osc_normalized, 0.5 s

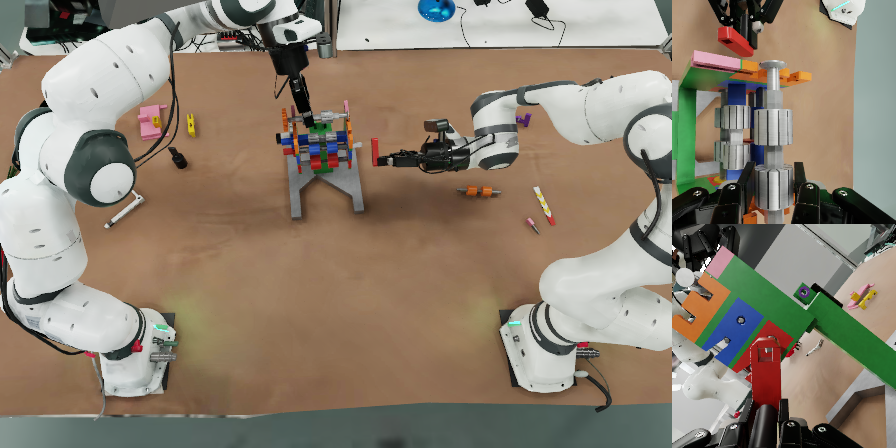R 411 -119 207, -9 100 0, 62 6 -78, 23. L 432 61 362, -54 -27 -80, -81 -8 58, 31. Camera -177 3 1172, 39 0 -92, -1 -100 0

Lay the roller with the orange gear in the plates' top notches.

[0.000, 0.000, 0.000, 0.000, 0.000, 0.000, 0.99, 0.000, -0.002, 0.000, 0.003, 0.003, 0.003, 0.99]
